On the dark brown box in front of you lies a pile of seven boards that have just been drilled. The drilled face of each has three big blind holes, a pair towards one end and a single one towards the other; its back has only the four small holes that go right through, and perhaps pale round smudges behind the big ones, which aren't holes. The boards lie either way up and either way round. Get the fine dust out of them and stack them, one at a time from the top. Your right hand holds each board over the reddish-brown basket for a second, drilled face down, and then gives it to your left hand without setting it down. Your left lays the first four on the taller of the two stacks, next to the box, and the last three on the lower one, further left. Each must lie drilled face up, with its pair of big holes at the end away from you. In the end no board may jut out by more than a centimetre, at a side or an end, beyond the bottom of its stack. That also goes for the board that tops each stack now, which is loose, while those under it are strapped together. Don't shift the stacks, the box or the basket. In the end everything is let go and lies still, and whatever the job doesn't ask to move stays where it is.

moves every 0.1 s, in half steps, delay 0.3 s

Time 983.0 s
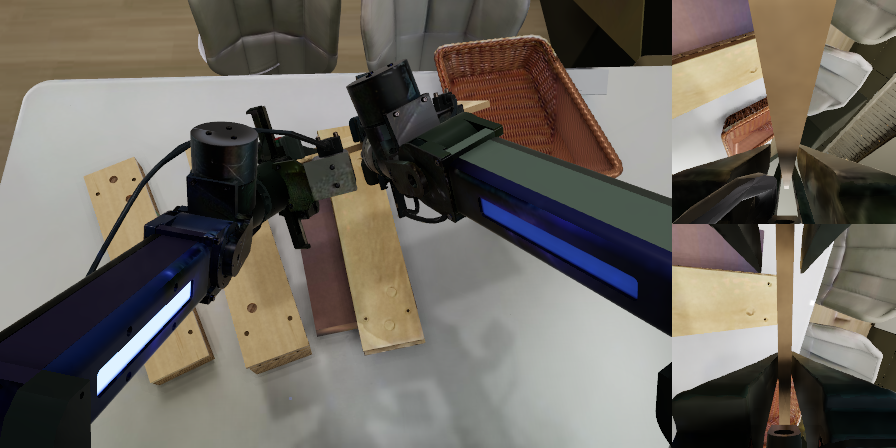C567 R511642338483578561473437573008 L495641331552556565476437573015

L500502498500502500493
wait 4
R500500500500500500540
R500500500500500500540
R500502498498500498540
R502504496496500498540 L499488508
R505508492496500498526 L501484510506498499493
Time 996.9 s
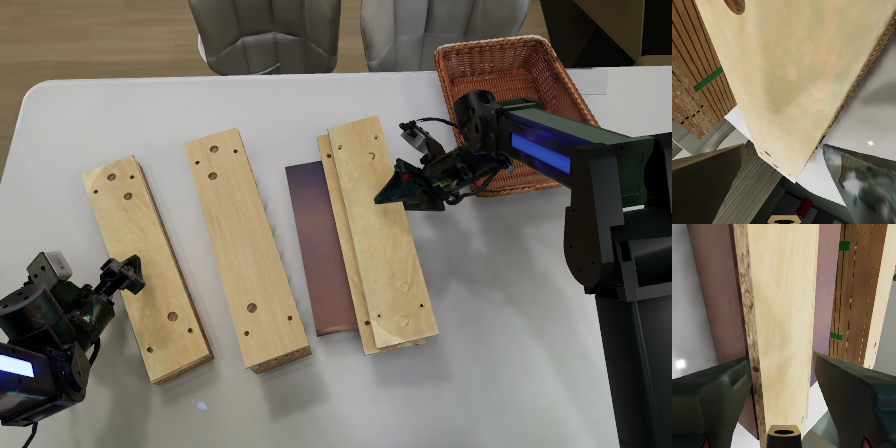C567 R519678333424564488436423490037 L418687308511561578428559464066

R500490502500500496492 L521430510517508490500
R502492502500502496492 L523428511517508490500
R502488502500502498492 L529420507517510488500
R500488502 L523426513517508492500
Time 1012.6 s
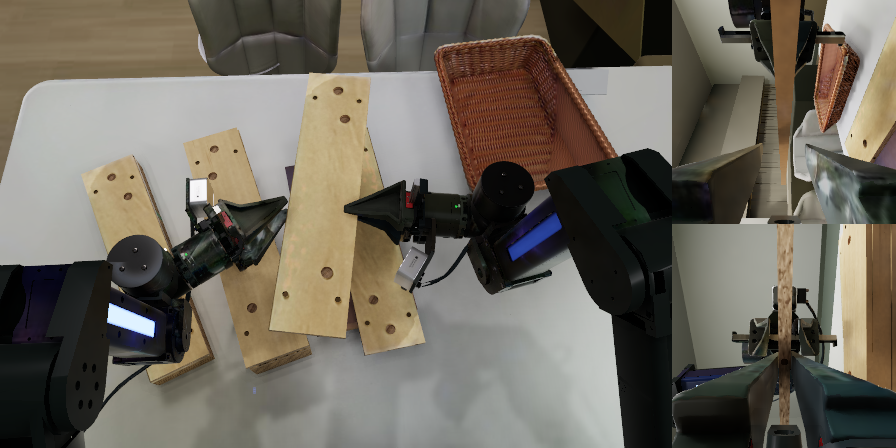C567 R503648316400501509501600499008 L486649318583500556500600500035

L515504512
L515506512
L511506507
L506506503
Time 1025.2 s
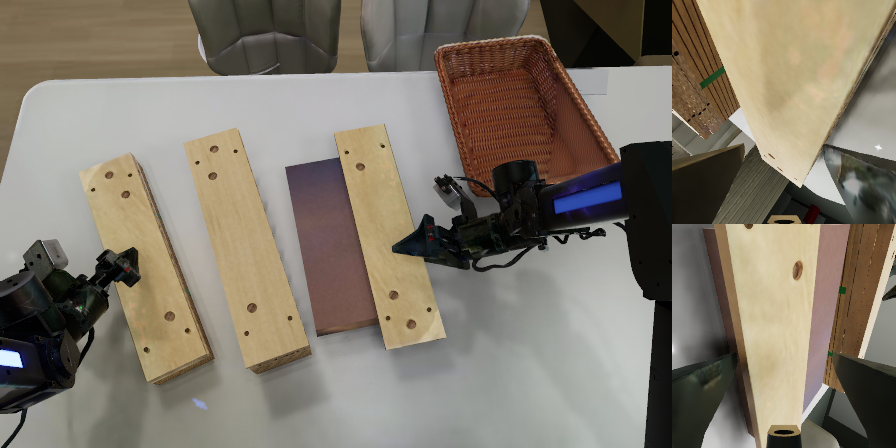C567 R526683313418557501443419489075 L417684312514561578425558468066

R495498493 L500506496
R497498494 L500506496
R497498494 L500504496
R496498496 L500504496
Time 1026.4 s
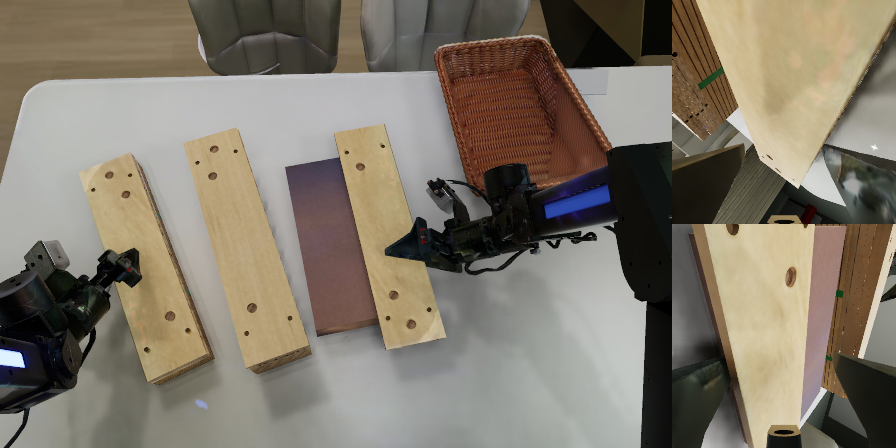C567 R524684312417556500444418490075 L418685312513562577426558466066

R510458501500500500460 L481474486500502496500
R508456505502500500460 L492456483503504492500
R503464506504500500460 L506448485505506488500
R498478502504500500469 L532442487506510485500
R494482501502500500486 L542438486508510481500
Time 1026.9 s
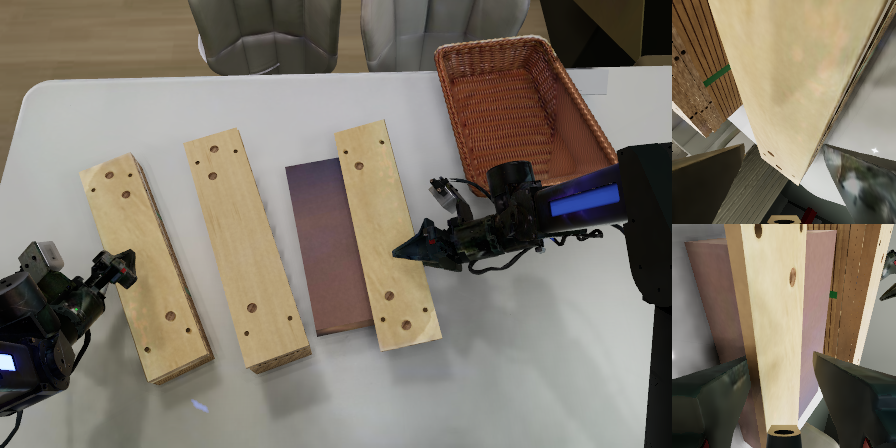C567 R525680311418557499444418492037 L417682310515562577427559466066

R498492504502500498492 L529458491505506487500
R497490506502500498492 L533458493506506485500
R497488506502500500492 L539448490506508483500
R498488504 L531456493505506487500
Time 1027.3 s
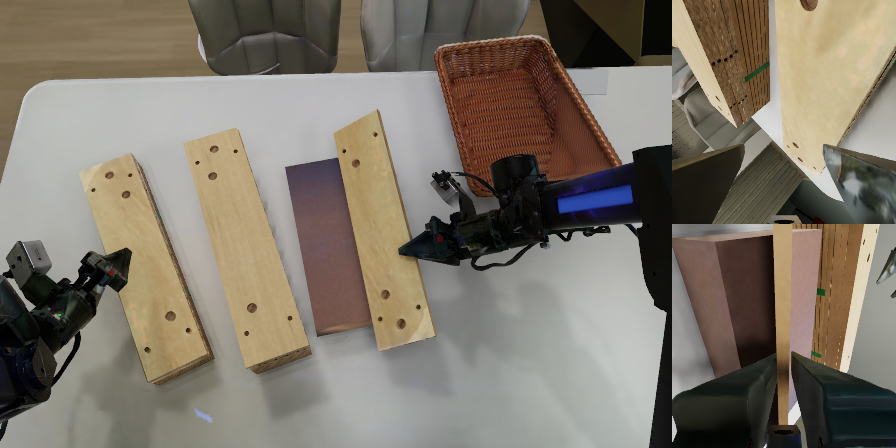C567 R524677311417556500444418491008 L422671307524557578431567472066

R500478504 L531456493505506487500
R500464504 L537450490506508483500
R497466506 L531456495507508487500
R514442520 L533454493508508485500
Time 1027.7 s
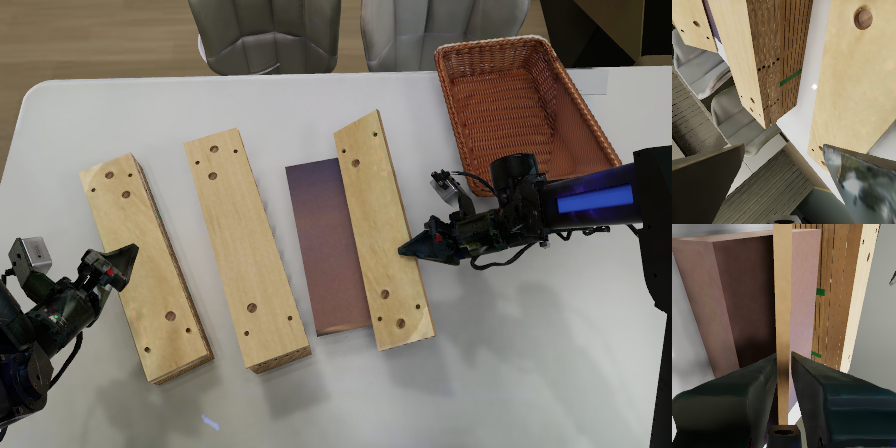C567 R524676311418557499443418491008 L428664306532553579437574477066

R531420528 L541446488506506483500
R546418543513506511492 L545434491508508481500
R553436550518514520492 L539440494510508483500
R545454545518516524492 L531452493508508485500
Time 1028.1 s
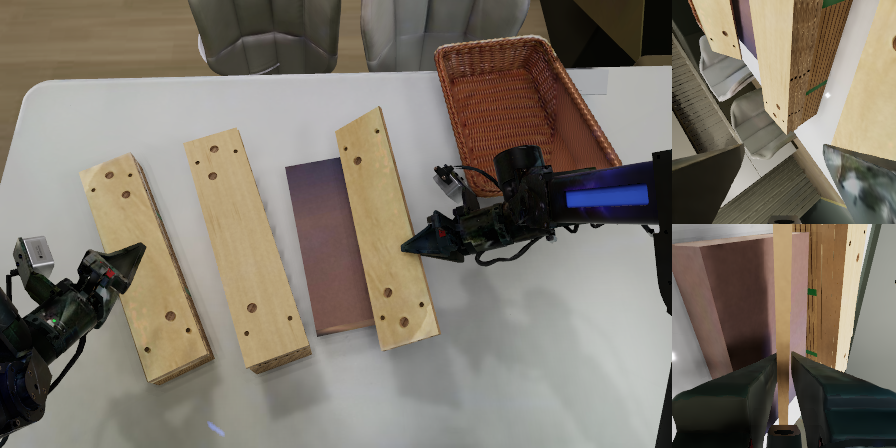C567 R525670311418558498442418493008 L435656303541547579444580481066

R543456551520516524492 L518472498505504492500
R542452557521514526492 L506486501
R548452561523516527492 L498494502
R552456562523516527492 L496496504
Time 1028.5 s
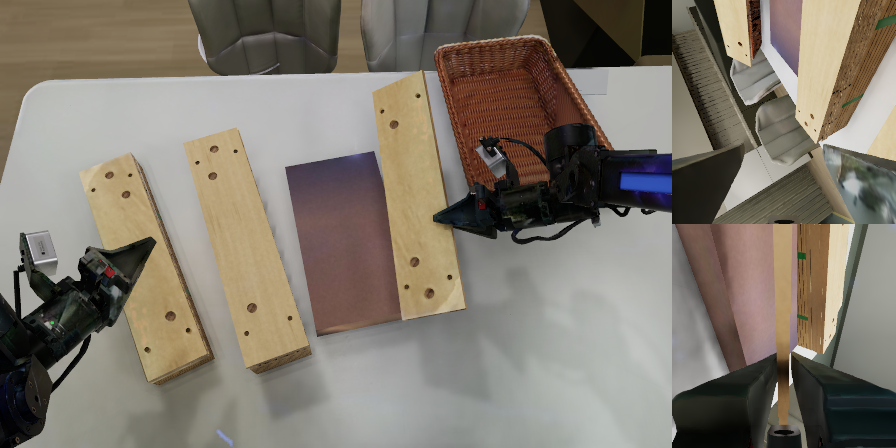C567 R536662319415552510447415494008 L442646302549539578452587487066

R552458560521516526492 L496496504
R552458560521516526492 L496496504
R552456560523516527492 L496496504
R554454560523514527492 L496496504
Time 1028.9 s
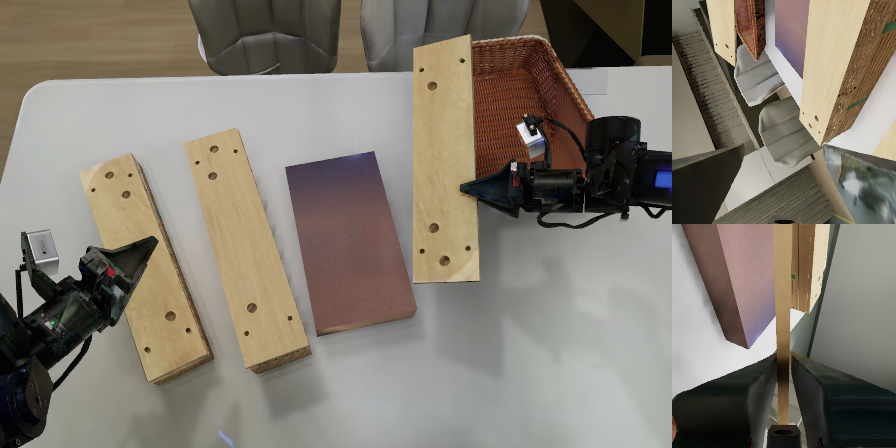C567 R546658329412539525457410492008 L443645301550538578452587487066

R554454558523514525492 L498498504
R556454558526512521492 L498498502
R556454556528512517492
R556454554531510513492
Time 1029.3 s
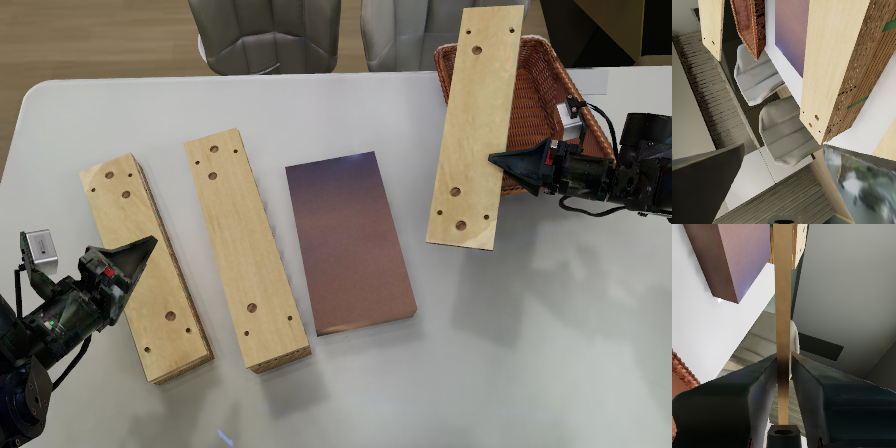C567 R556654339411524540469406489008 L443645302549538578452587488066

R556454554530504503492
R556456554527498495492
R557460550525496491492
R535478528558494468492
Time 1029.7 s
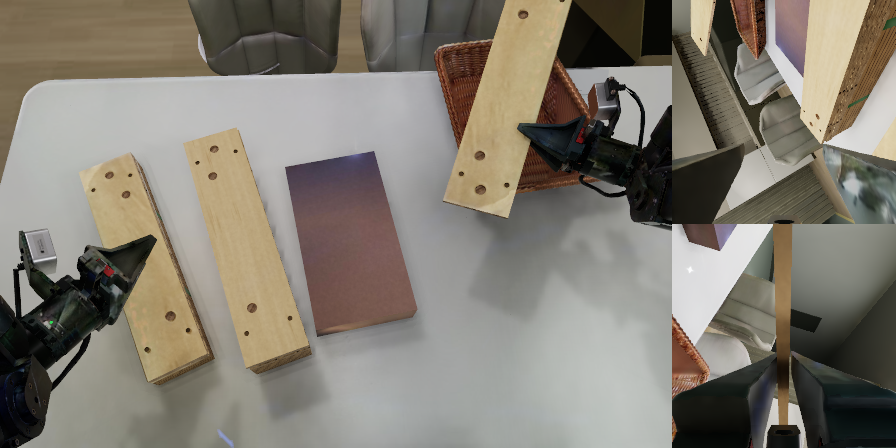C567 R566649349414510550477405480008 L442645302549538578452587488066

R513490509590492447492
R500490502616488434492
R500488502622488429492
R500488502624488429492
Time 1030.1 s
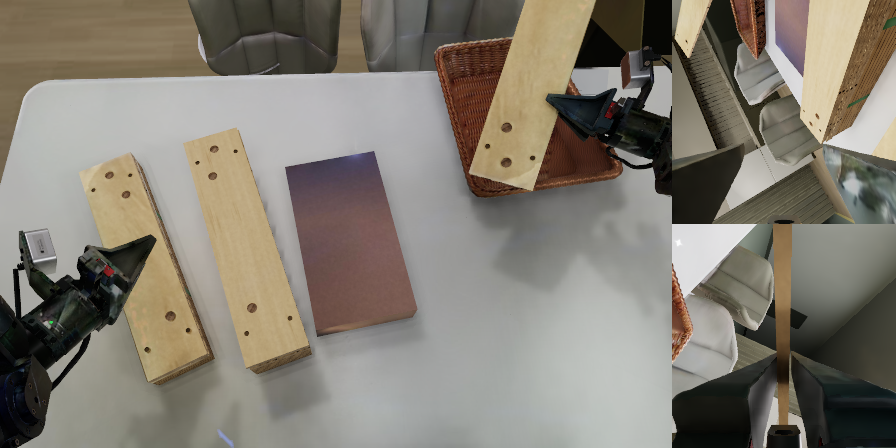C567 R575645357414508551468414460008 L442645302549538578452587488066

R500488502622488429492
R500486502624488429492
R500488502622488429492
R500488500620488431492
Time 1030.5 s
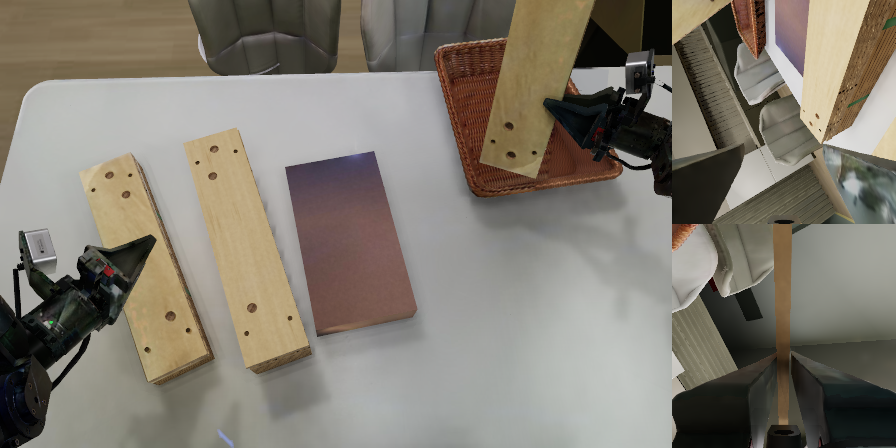C567 R575645357414509551449476418008 L442645302549538578452587488066

R500488500620488431492
R500488500618488430492
R500488500618488432492
R518500520584490451492
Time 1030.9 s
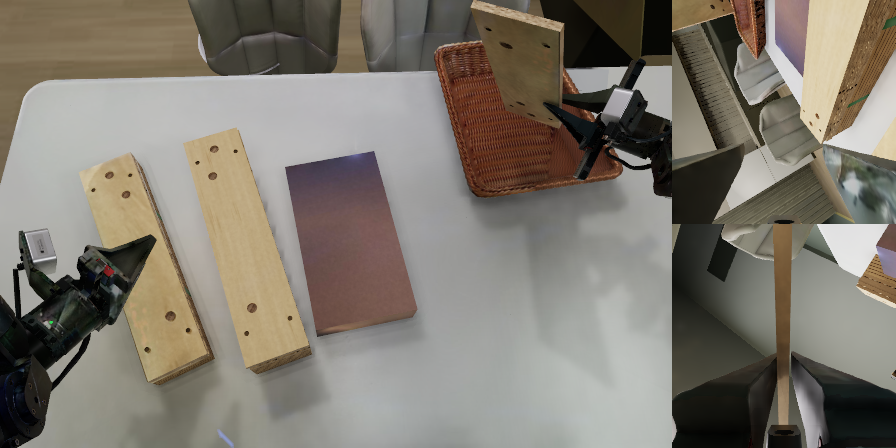C567 R575645357415509551461556426008 L442645302549538578452587488066

R536510540551494471492
R538518536524498486492
R537520534515498492492
R538516536515496494492
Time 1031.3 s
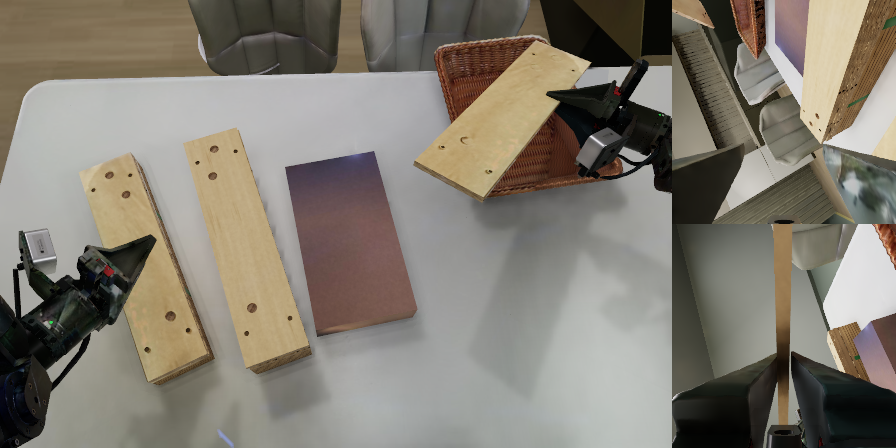C567 R576645359414508551493596474008 L442645302549538578452587488066

R537516534513498493492
R520510516506496497492
R517506512506496499492
R517502514508496499492
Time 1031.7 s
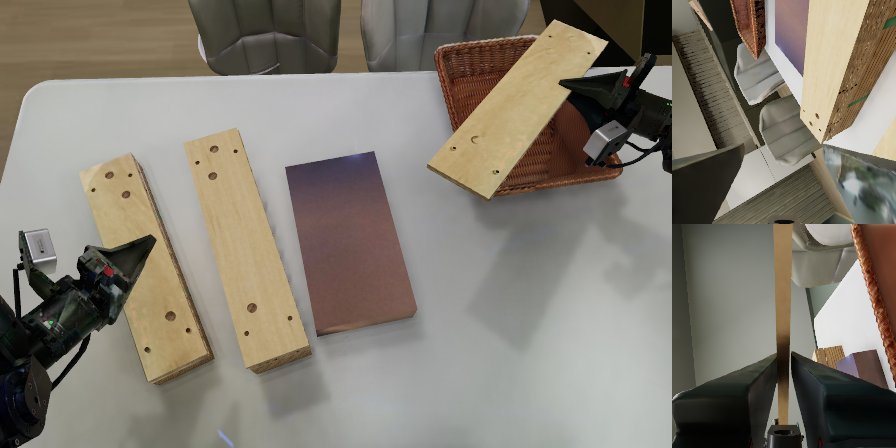C567 R584649367415508552501599485008 L442645302549538578452587488066

R519506514506496497492
R517504512504498498492
R513502509502498500492
R511502507504496500492
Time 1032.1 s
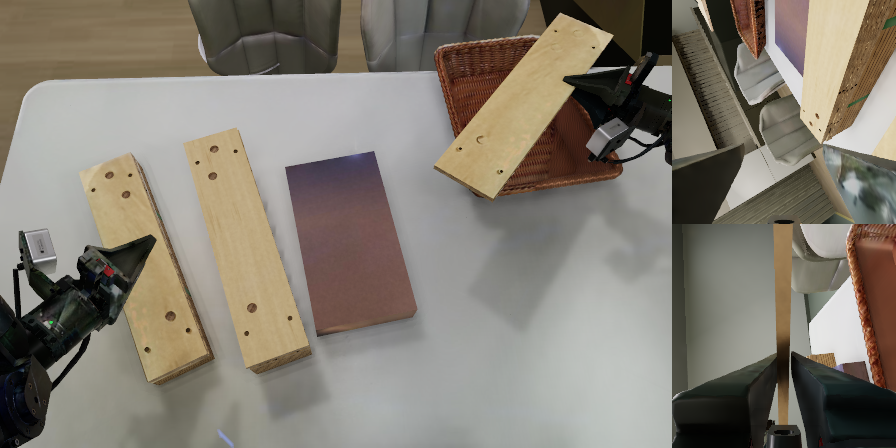C567 R587652371415508552504600491008 L442645302549538578452587488066

R509502507502496500492
R512500505504496500492
R510502503
R506498501
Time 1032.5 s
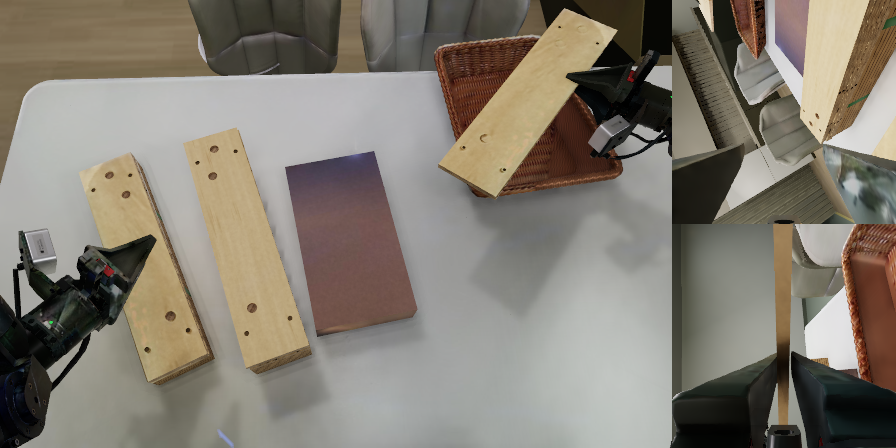C567 R589653374415508552506600493008 L442645302549538578452587488066

R502494498
R500492496
R500494496
R500494496
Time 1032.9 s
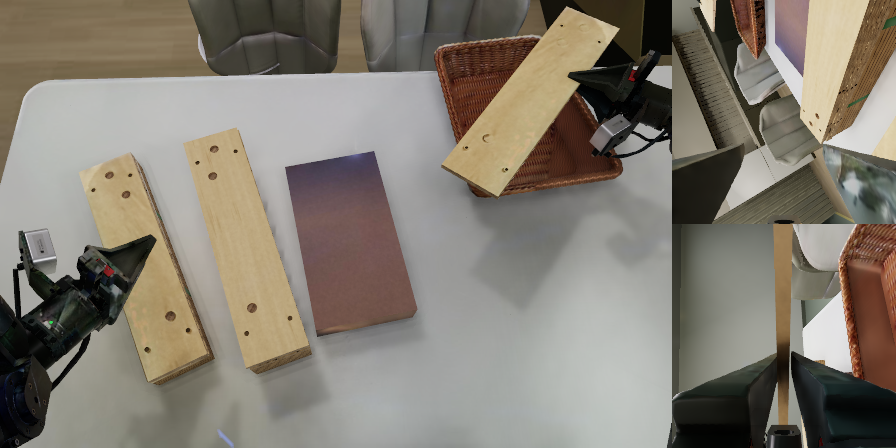C567 R591654375415508552507600495008 L442645302549538578452587488066

R500496496
hold
hold
hold
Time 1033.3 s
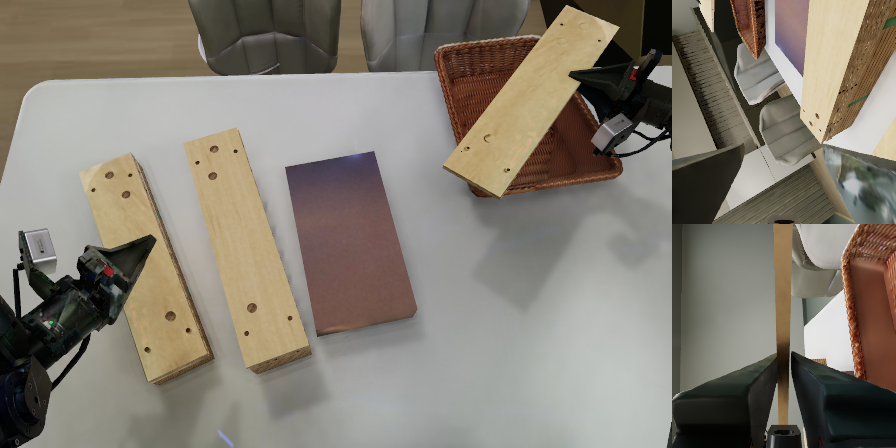C567 R591654375414507551506600495008 L442645302549538578452587488066

hold
hold
hold
hold
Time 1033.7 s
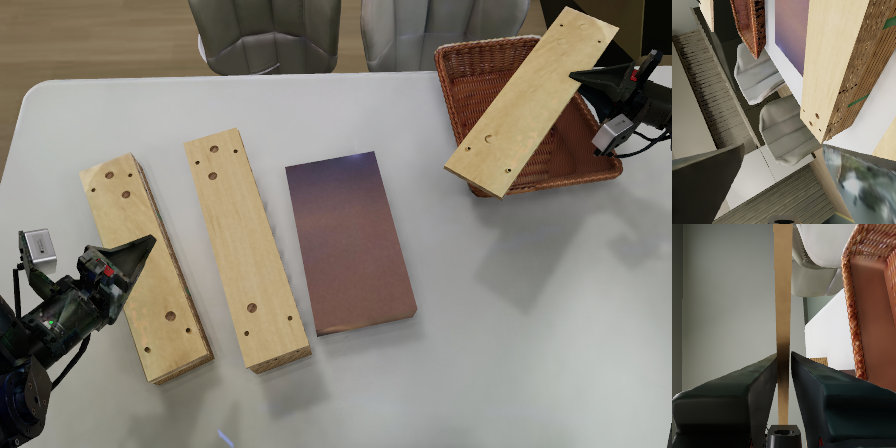C567 R591654374414507551505600495008 L442645302549538578452587488066

hold
hold
hold
hold
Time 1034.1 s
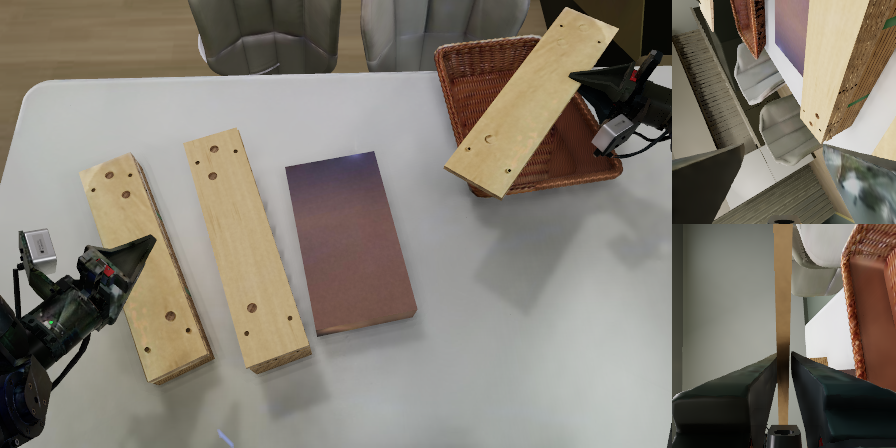C567 R591654374414507551505600495008 L442645302549538578452587488066

hold
hold
hold
hold
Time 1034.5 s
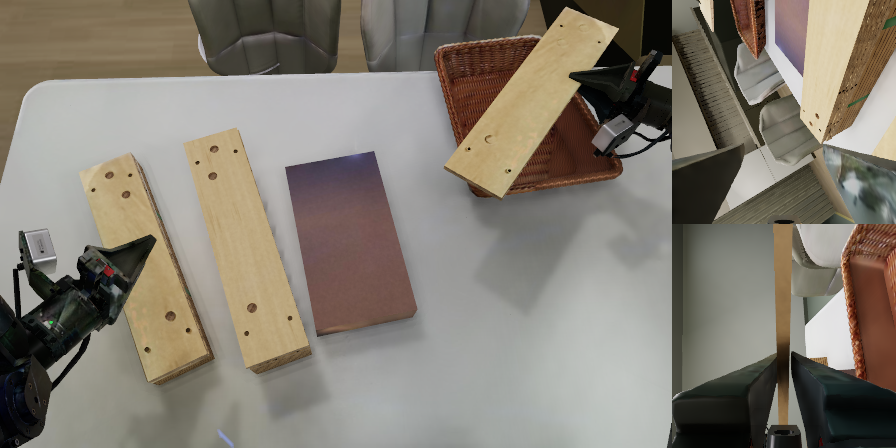C567 R591654374414507551505600495008 L442645302549538578452587488066

R475494489495506493492 L519490506503504506468
R448488476487512489492 L537482510507506511468
R428482476486516482492 L551478514508508515480
R447488488494510485492 L535488508505506511500
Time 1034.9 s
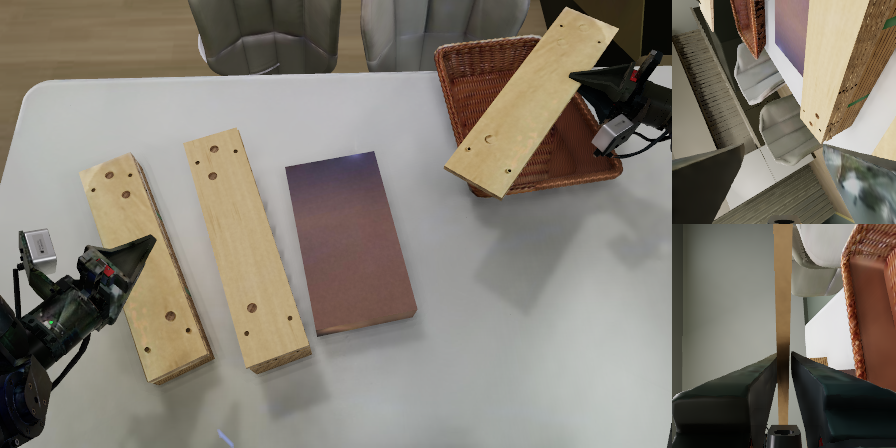C567 R590654374414508551505600493008 L442645302549538578451587488060

R455496487491512487492 L532488505505506513500
R450500479488516485492 L537486508504506515500
R442490476484518482492 L549480511506508517500
R453486489491510487492 L533486508505506511500
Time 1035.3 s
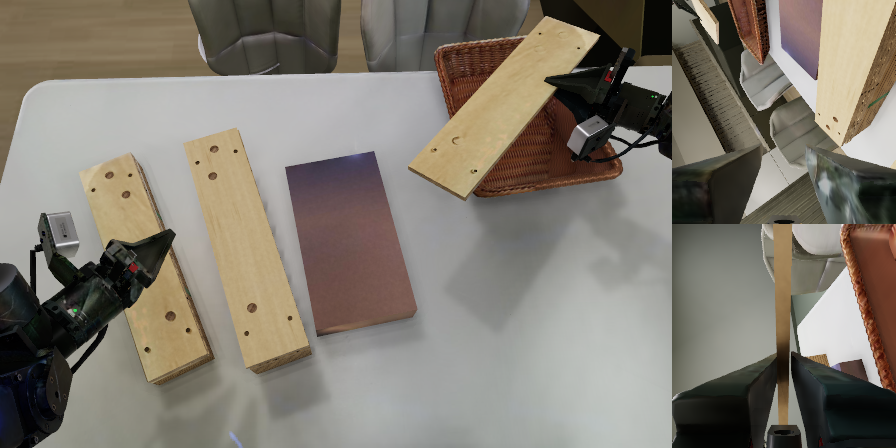C567 R578651369418518554511598484008 L450641304550538578445583494035

R451492487489510489492 L531486509505506511500
R448498476485516488492 L537484510507506513500
R442490474483520486492 L551478514508508517500
R451486487491512489492 L533486510507506511500
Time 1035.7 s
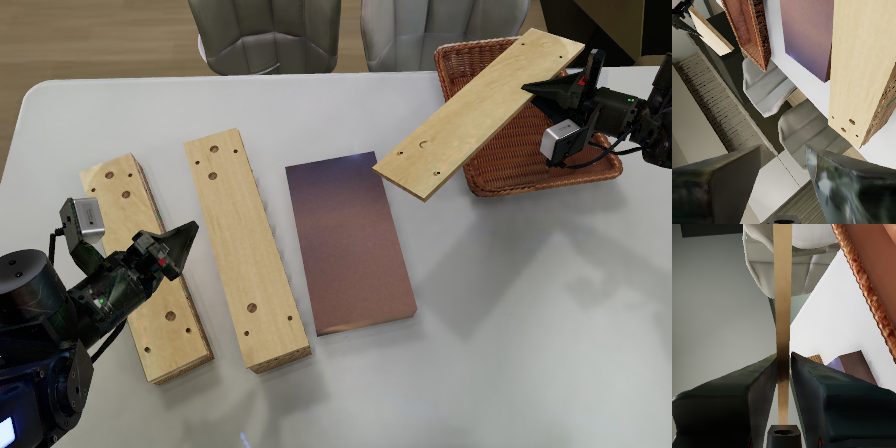C567 R568649364424530558517595474008 L457638306550540577438578500035

R453490487491512489492 L512494505515516530500
R452494481485516486492 L500502500525526549500
R446488476484518484492 L500500500534536562500
R451488485489510489492 L502502500525526545500
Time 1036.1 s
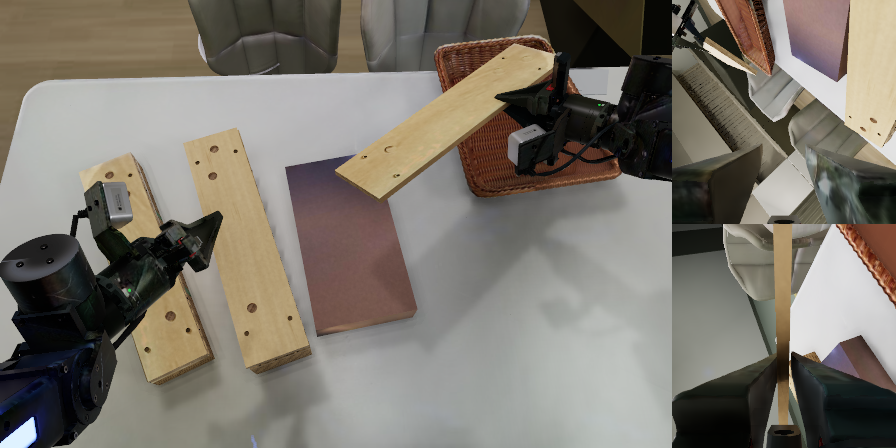C567 R557647358431541560522590463008 L464635308550541576429570509035

R454492483489512491492 L502502500525528545500
R452496477485516486492 L502500500528534553500
R444488474484520484492 L502500498534540562500
R452488483489512491492 L502500498526530543500
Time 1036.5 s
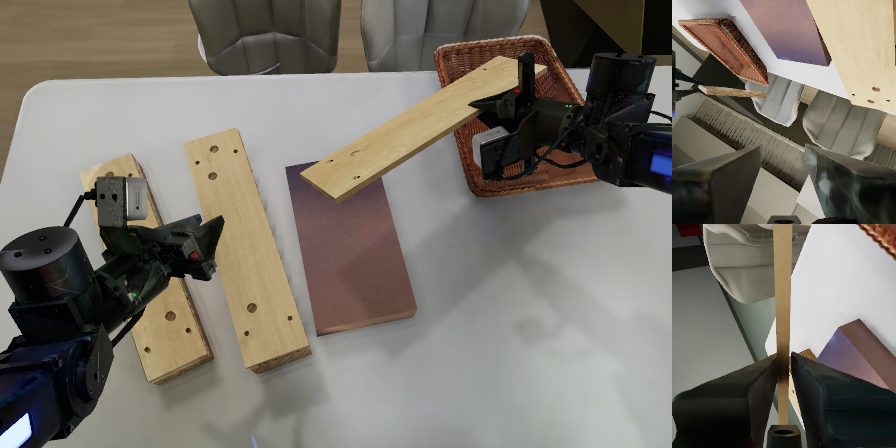C567 R548645354438551560525585454008 L463635308551544574416545531035

R458492483489512491492 L502504498526530543500
R454492479485516486492 L504500498529536549500
R444486476484520482492 L504500498534542560500
R452486483491512489492 L504502498524532543500
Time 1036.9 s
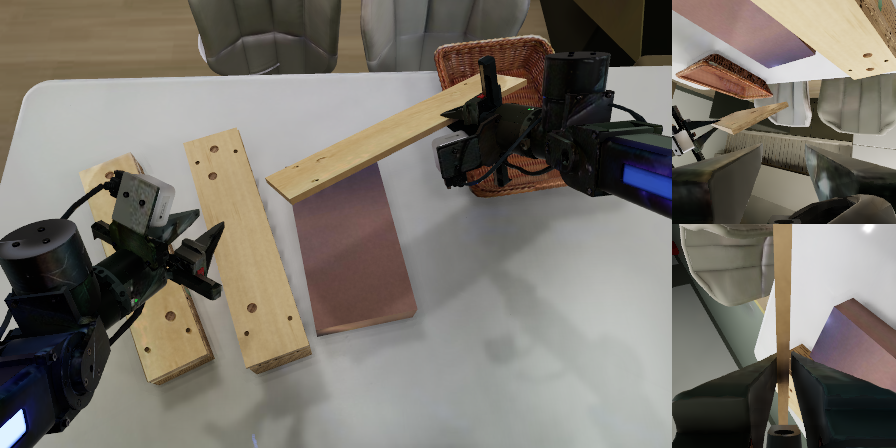C567 R538644349446561559527578444008 L463635308551547572416511553035

R457486485491512489492 L504502498524532541500
R456484483489516487492 L504502498529538547500
R442478480488520485492 L504502496534546556500
R451482485491512491492 L504502496524532541500
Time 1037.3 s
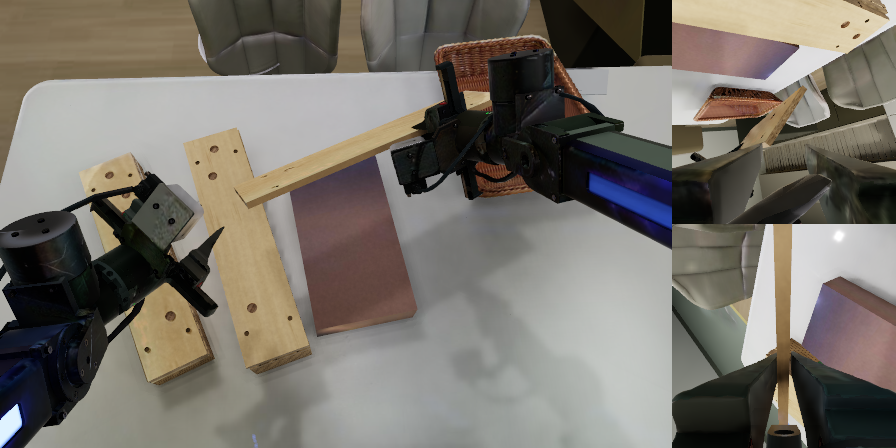C567 R528643343456571555529570434008 L463635308551550570431476568035

R484490498497508494492 L529500511514520524500
R507494507502506496492 L555496528508514515500
R511494513506504497492 L572492538507514513500
R507492513506502499492 L546496523503508508500
